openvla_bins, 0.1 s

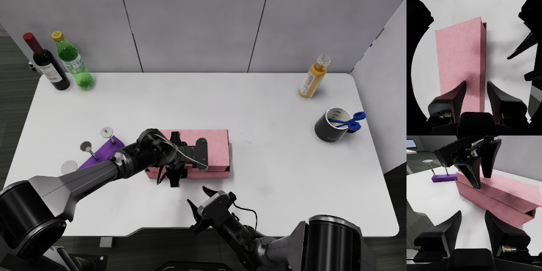R -13 172 780, -59 -42 69, 76 -57 31, 49. L -59 78 793, 17 24 96, 0 97 -24, 46. Camera 853, 0 -45 -89

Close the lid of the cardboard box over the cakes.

128 128 128 128 128 128 128 128 129 130 128 128 128 116
